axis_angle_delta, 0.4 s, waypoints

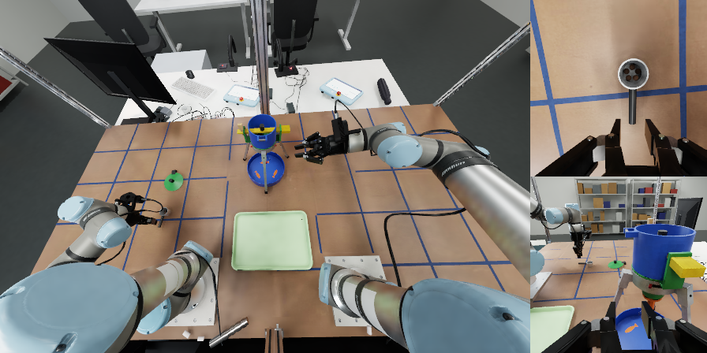R 512 -128 309, 7 94 -34, 100 -8 0, 32. L 289 578 83, 0 0 -100, -10 -100 0, 31. Camera 182 -19 813, 41 4 -91, -2 -100 -5

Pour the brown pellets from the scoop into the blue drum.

right position: 0.1 0.0 0.1; rotation: 0.00 -0.75 -0.66 0.3; gripper: 3.2
left position: -0.1 -0.1 -2.6; rotation: 0.24 -0.81 -0.53 0.5; gripper: 3.1
